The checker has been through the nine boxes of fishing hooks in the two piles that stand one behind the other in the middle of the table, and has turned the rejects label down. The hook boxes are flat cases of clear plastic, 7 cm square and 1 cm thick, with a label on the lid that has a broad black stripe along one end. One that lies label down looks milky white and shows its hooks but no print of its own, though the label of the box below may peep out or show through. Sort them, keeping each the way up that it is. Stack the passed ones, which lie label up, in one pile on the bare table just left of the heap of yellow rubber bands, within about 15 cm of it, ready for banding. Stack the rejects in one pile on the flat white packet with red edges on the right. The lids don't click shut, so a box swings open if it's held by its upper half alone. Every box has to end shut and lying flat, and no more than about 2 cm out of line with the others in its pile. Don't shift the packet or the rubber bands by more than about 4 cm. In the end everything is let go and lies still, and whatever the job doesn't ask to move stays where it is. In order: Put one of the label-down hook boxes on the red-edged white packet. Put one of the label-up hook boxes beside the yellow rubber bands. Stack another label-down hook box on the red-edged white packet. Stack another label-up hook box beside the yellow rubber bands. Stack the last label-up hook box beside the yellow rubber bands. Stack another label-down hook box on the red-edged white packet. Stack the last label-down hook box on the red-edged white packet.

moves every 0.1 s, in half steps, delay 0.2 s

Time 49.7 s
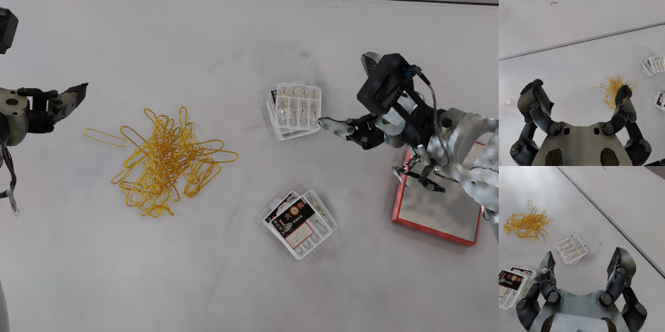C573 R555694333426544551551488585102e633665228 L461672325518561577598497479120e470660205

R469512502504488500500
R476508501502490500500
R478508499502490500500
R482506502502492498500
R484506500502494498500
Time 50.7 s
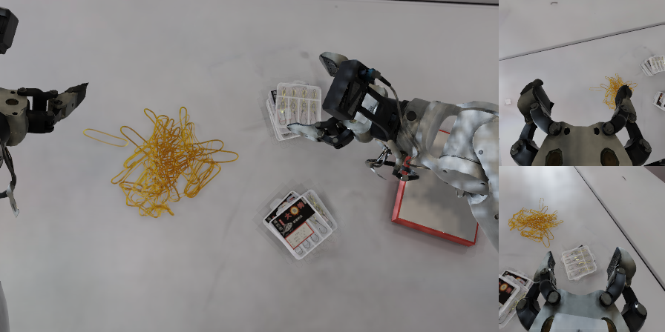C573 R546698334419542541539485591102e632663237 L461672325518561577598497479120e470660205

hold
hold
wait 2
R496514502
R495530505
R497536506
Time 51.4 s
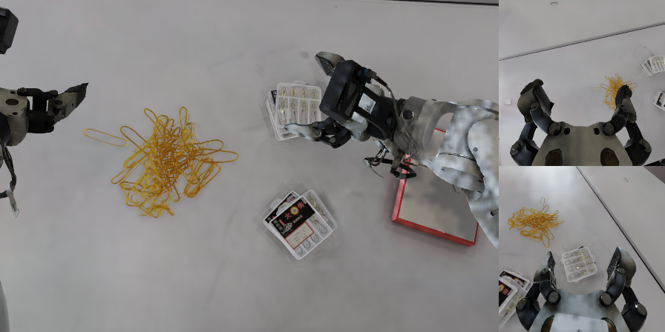C573 R545700334419542541537484591102e632662238 L461672325518561577598497479120e470660205

R499530506498502500500
R500522504
R500518502
R500514502
R500510502
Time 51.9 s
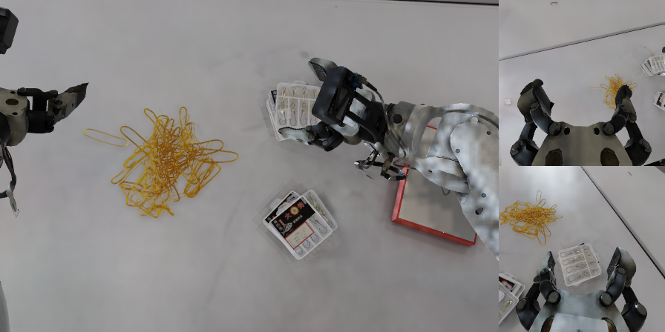C573 R545706335419542541538485591102e630662240 L461672325518561577598497479120e470660205

R500504502502500498490
R500502502502500498490
R500500500500500500494
hold
hold
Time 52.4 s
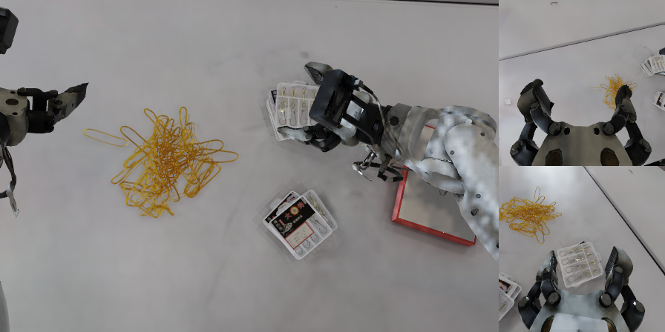C573 R545707335419542541538484591093e630662240 L461672325518561577598497479120e470660205

hold
R502500500500502500466
R500500500500502500466
R500502500500500500474e508496503
R500500500500500500474e507496505
R502500500500500500474
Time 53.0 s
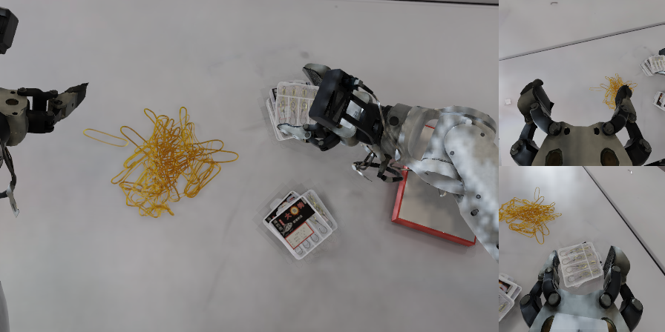C573 R544707335419542541538485591087e630662240 L461672325518561577598497479120e470660205

R502492500
R500482500
R500466500
R500456500
R500470500
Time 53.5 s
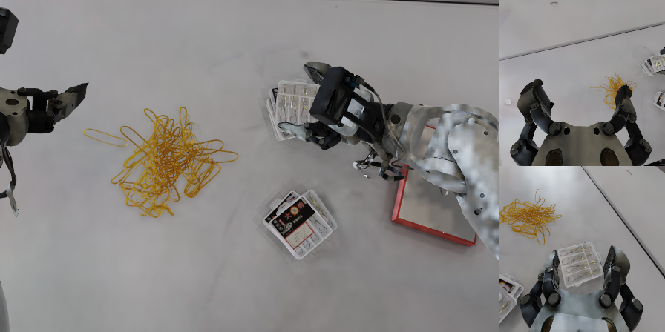C573 R545704335419542541538485591087e631662240 L461672325518561577598497479120e470660205

R500488500
hold
hold
hold
hold
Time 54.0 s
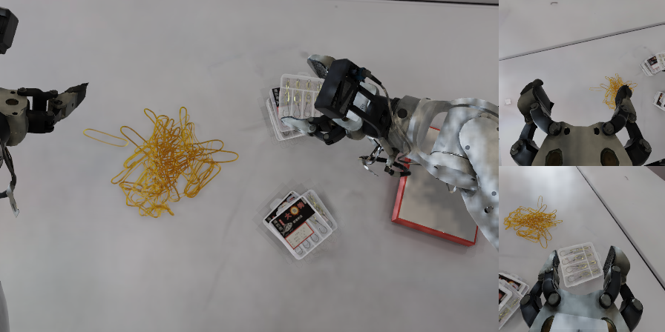C573 R545700335419542541538485591087e632662239 L461672325518561577598497479120e470660205

hold
R523498491500502500490 L515504494502508500482
R549496480500504500490 L530506488502516498482
R570502474500508498490 L538510483502522498488
R572502473500508498490 L540510485504524498500
R572502473500508500490 L540514483502522498500
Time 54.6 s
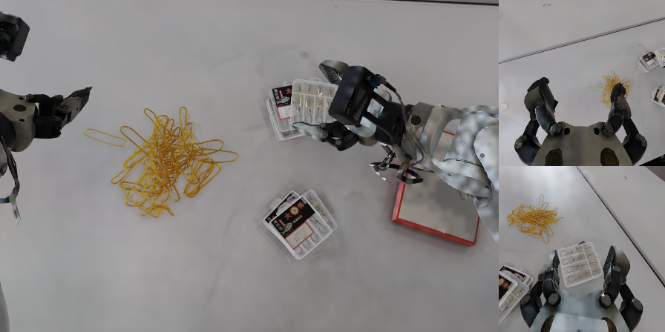C573 R552700332420542543541484590087e637661235 L466672323526559576595497469103e470659203

R549502482 L526512487500514498500
R549504480500504500490 L526512487502516498500
R559502477500506500490 L534512484502520498500
R574506475498508498490 L541516481502522498500
R551506480 L530510488502516498500e473486487
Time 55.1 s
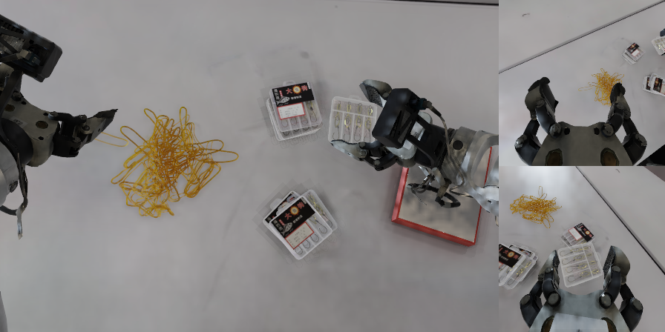C573 R567700326422542547545484588087e647659225 L475674319540557572588497453103e467658200

R551506480500506500490 L530512488500516498500e463484485
R561506475500508500490 L534516482502522500500
R572512471500508500490 L541518479502524498500
R551508480 L528512485500516498500
R553512480498504498490 L530512488502516498500e457476493
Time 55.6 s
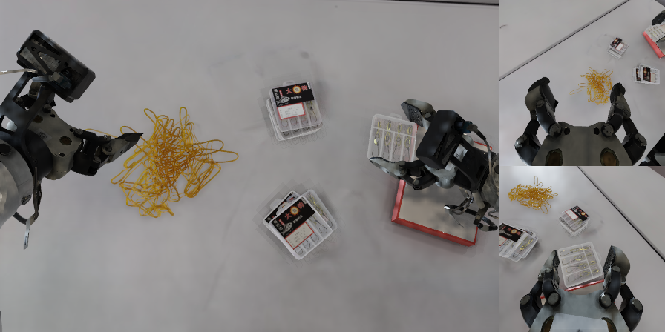C573 R581701320425542551550484585087e656654216 L484677316553554565578497438103e462655198

R561510477500506500490 L538512485504520498500e446470495
R572516473500508500490 L541522477500524502500
R551514478 L528516483500518500500
R551516480498506498490 L536514486502522498500e467482510
R561516477500506498490 L553518480504530498500e460478517
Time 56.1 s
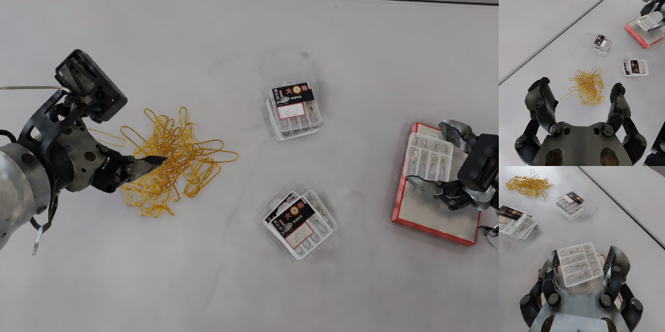C573 R595704314427542554553485583087e662649210 L493679312564552556567498426103e455651198

R547516482 L539516481502524500500
R525526491 L543516481502524498500
R515530496500502500490 L555518479506532497500e478488530
R510524497 L542512485504522497500e469480524
R502518500 L536518482502522500500
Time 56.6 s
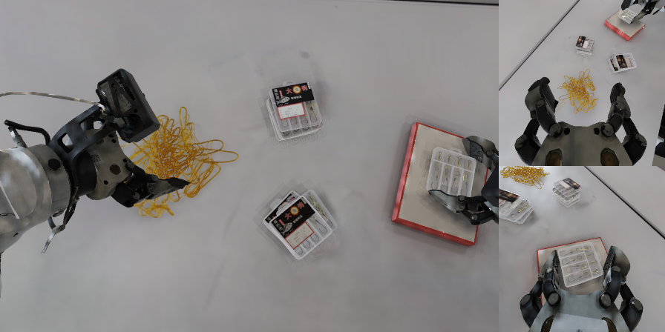C573 R604708311429542556555484582087e665646207 L505683307577548541547501412103e449648202

R500518504 L553522476504532498500
R500514502 L540514483502524498500e459466541
R500508502500502500516 L536518482502524500500e468472544
R500508502500500500516 L551522476504532498500
R498508502500500500513 L540516483502522500500
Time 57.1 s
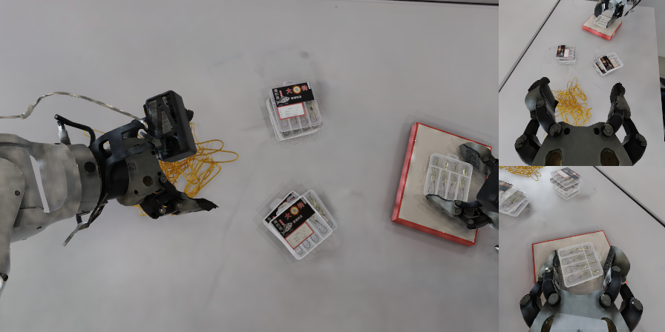C573 R604712311429542557556485581088e663647207 L515686303585546526527503404103e442643212

R500504502 L538516486504522500500
L551520478506532499500e492480567
L538516483502524498500e489478557
L536518486502522500500
L551524480504530498500
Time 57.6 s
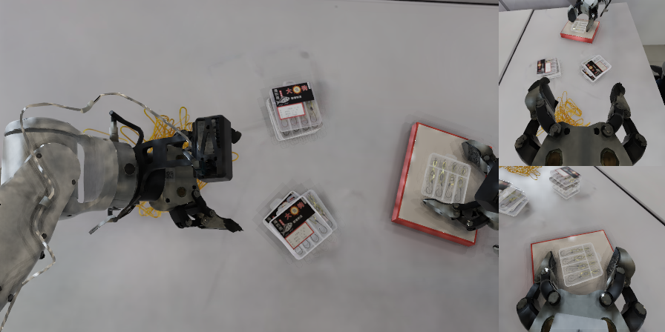C573 R604712311429542557556485581100e663647207 L528691297590543506504506400103e440640224

L542512485502522496500e510490554
L538514486504524498500
L547524480506532501500
L559522477504532498500
L551518482504528498500
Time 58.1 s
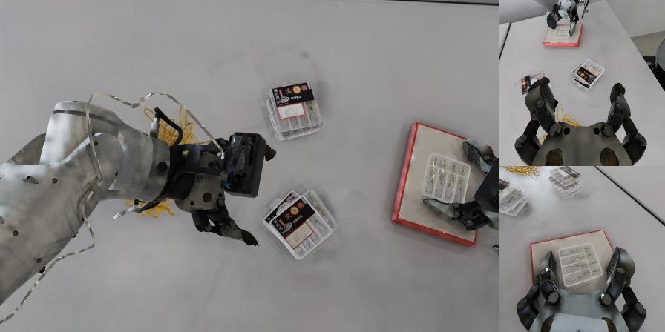C573 R604713311429542557556485581100e663647207 L539696292589542486480510403103e444638237

L540516487504522498500e527484560
L534514488502520498500e523480557
L524516489504518500500
L523512493502514500500
L519510494502510500500
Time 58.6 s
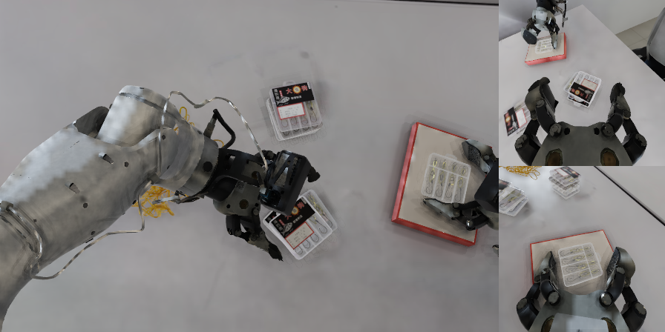C573 R604713311429542557556485581100e663647207 L549700287586542470461514409103e452637250

L515508496502510500500e516480536
L513506495502508500500e512476536
L508508497502508502500
L509508495500506500500
L511510495502506500500
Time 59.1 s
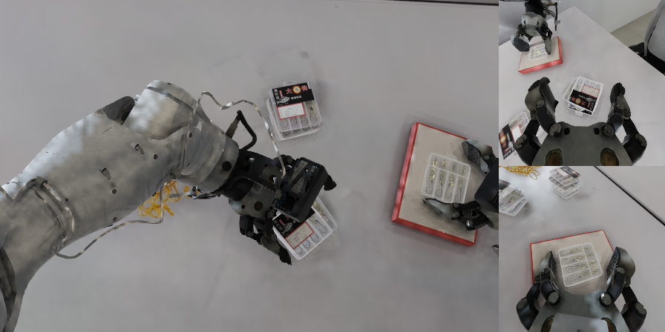C573 R604713311429542557556485581100e663647207 L553701286583542463454515413103e456635257

L510510497502506500500e515484524
L510506497500506498500e517482528
L502506500
L500504502
hold
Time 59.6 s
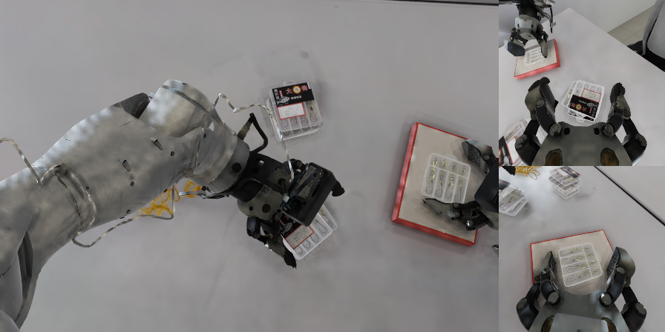C573 R604713311429542557556485581100e663647207 L555703285582541460450516415103e460633261

hold
hold
R500490500 L498514502500502500500
R500480500 L495528505500504500500
R500464500 L496530503
R502454498 L498524504
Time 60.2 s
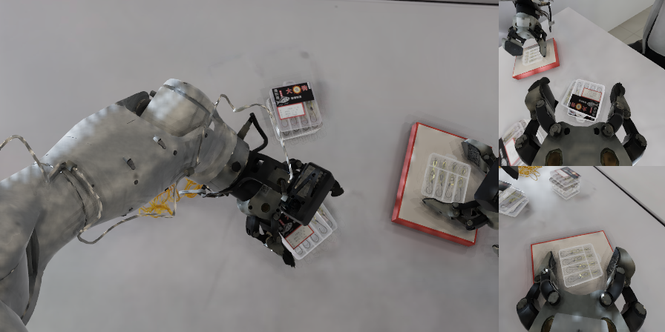C573 R604711311429542557556485581100e664647207 L555706285581541458449516416103e462633262

R502454498 L498518500
R502462496 L498516498e509494509
R500478496 L500510498e505490511
R500492496 L498504500502502502490
L500500500502500502490
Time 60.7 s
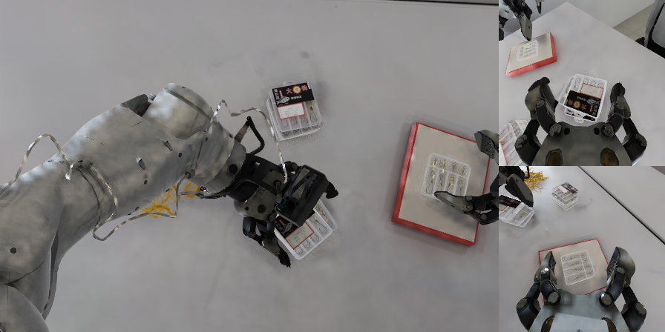C573 R604701311429542557556484581100e666644205 L555710285581541458449516416103e465634263

L500500500500500500494
hold
hold
hold
L500500498500500500467
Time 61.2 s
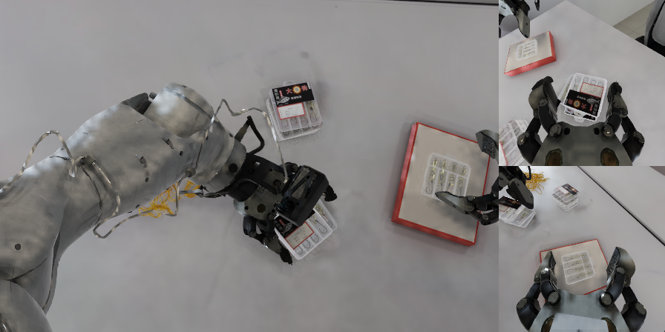C573 R604701311429542557556484581100e667643205 L555710286581541458449516416094e466633264

L500500498500500500467
L500500498500500500478
L500500500500500500479
L500500500500500500479
L500500500500500500479
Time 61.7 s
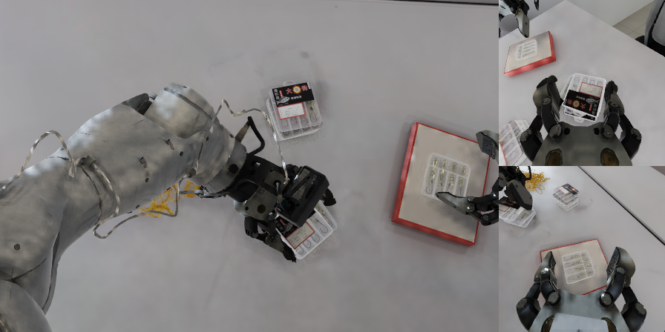C573 R604701311429542557556485581100e667643205 L555710286581542458448516416082e465633264

L500490500
L500482500
L500476502
L502478502
L502482502
L500482502
L500482504e493478511
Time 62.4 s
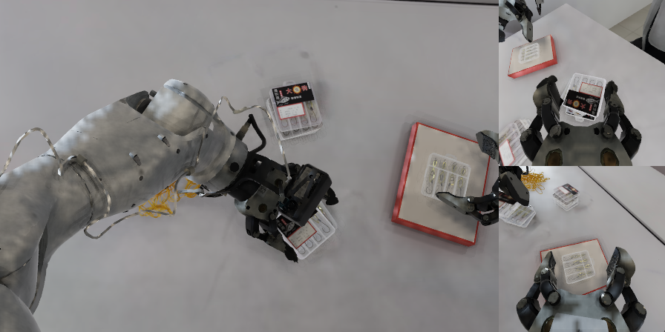C573 R604701311429542557556485581100e667643205 L555706285581542458448516416082e463631264

L500482504e492476513
L498492502
hold
hold
hold
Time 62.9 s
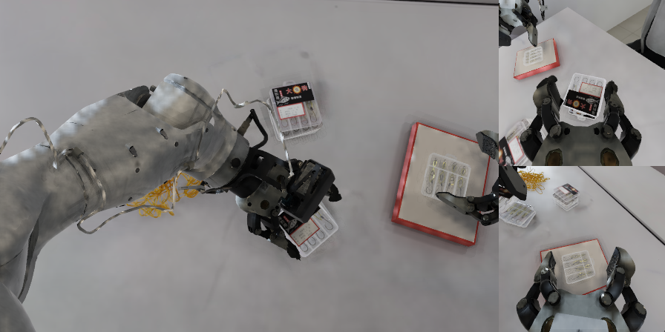C573 R604701311429542557556485581100e667643205 L555703285581541458448516416082e460628264

hold
R481498494500492500500 L479498506500492500490
R460496485500482500500 L459498509500482500490
R442494481502476500500 L438502515500474500490
R434492480502474500500 L432500512500474500490
R440494483500476500500 L436500510500476500490
R437494484500474500500 L438500513498476500490
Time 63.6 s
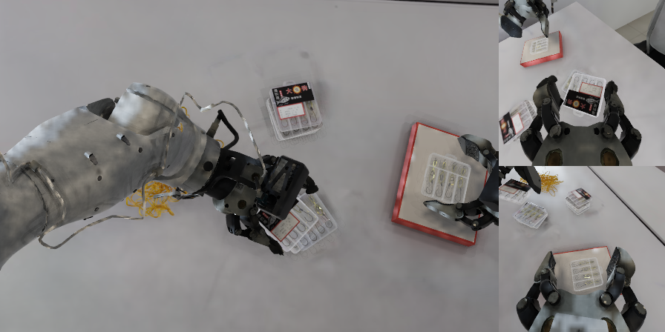C573 R594701307422542545543485589100e666644209 L544703289586542472462516409082e451626259

R434496482502472500500 L434502512498474500490
R438498482502476500500e497506542 L434504514500474500490
R438500482502476502500e498502546 L434504512500474500490
R436502480500472500500 L432504514500472500490
R440502483500474500500 L434506512498474500490
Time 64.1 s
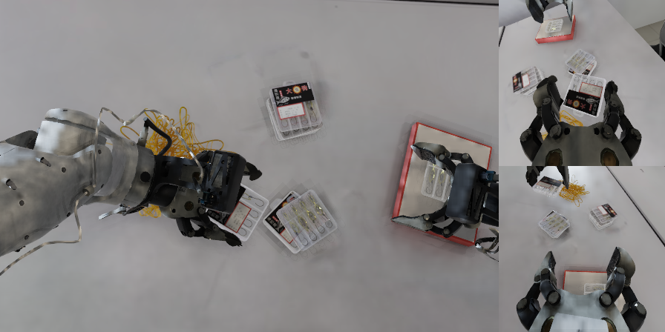C573 R579700301413542527522485596100e664647217 L528703293591541492484517403082e439623248

R443500487502478500500 L434508512498476500490
R445504485502478500500e492502549 L432508514500474500490
R449502486502480502500e496494552 L432508512500474500490
R459504489500482500500 L434508510500474500490
R465506490500484498500 L432508514500472500490
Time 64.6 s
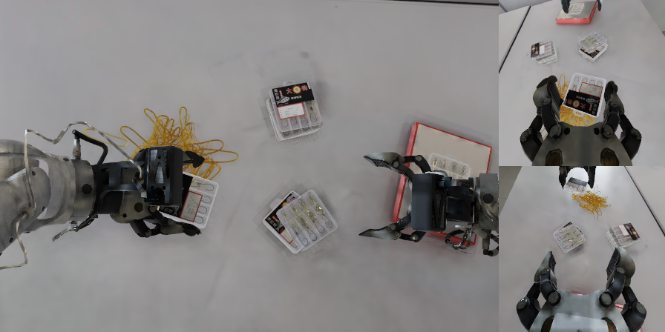C573 R565701296409541508502485599100e661649227 L510705297590542513507516402082e432620239

R465502492502486500500 L434510512498474502490
R469502492502488500500e497490538 L432512512498476502490
R471504492500490500500e501484542 L428512513500474500490
R479504493500490498500 L430514514500474500490
R480504496500492500500 L430516512500474502490
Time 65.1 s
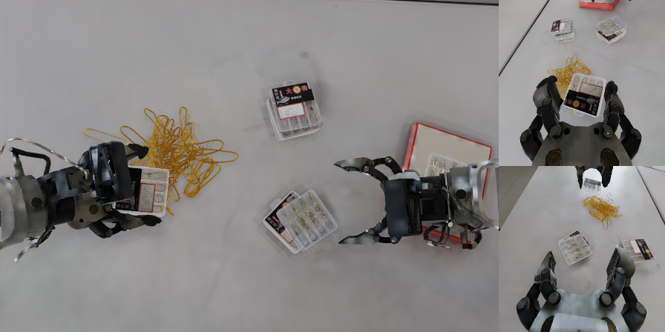C573 R557702293409542497490485598100e659649235 L494706301585541534530516406082e428618232

R480502496502492500500 L428514513500472500490e493504471
R482504496502492500500e498488530 L432514512500474500490e495506473
R482502496500494500500e502484534 L440516509500478500490
R488504497500494498500 L451516508500482500490
R490504499 L457516507498486502490
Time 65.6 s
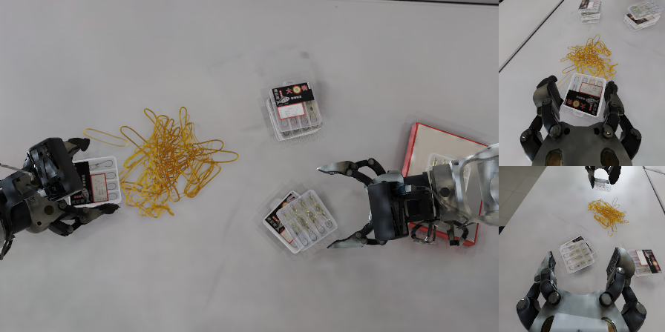C573 R553703292410542492484485598100e658648240 L478709305575541552550516415082e427618227

R494502499 L475510503498492500490
R492502497500496500500e501486522 L490514503
R492504497e501484528 L496520502
R494504501502496500500 L496522500500498500490
R496502502 L494516497
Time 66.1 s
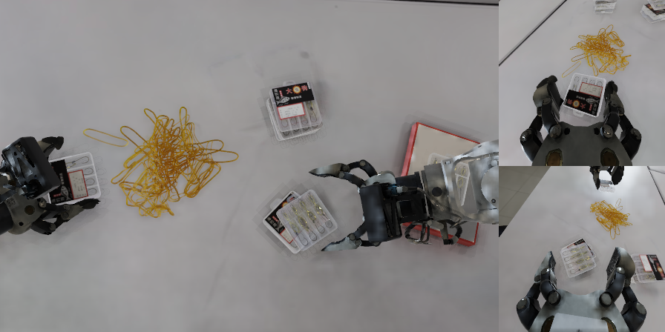C573 R551704291410542489481485597100e657646244 L472713306571541557556516418082e427619227

R494504499502496500500 L497514496
R492504499e496490520 L498516498
R490504499500496498500e497488524 L500516498
R492506499 L500514498500500502522
R492508499500496500500 L498512498500500502522
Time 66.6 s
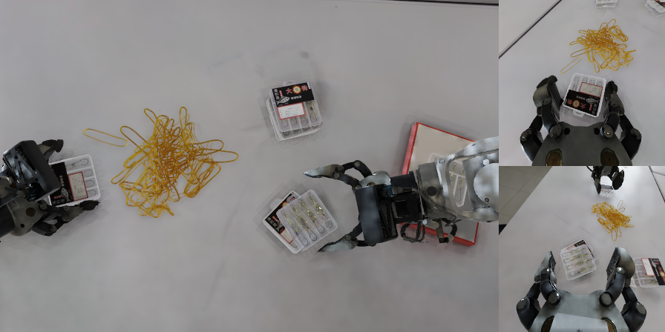C573 R549704290410542487479485597100e657645247 L472716306571541557556516419082e429622228

R492506497 L498510496500500500517
R496502500 L498506496
L498504498
hold
hold
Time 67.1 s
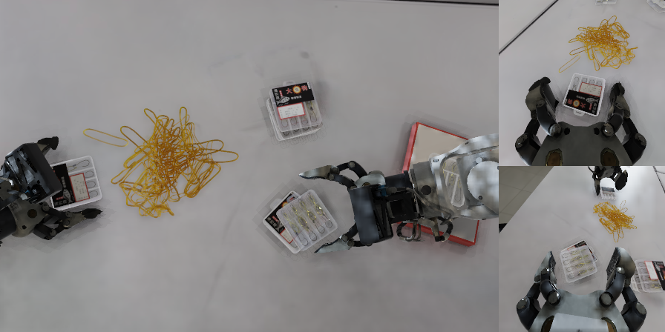C573 R549705290410542486478485596100e655644249 L472718306571541558557516419102e429623228

hold
R494512499502496500500 L500492498
R492524497500494500500 L500482498
R494528499 L500464500
R498524500 L500450504
R500520500e494494515 L499450506
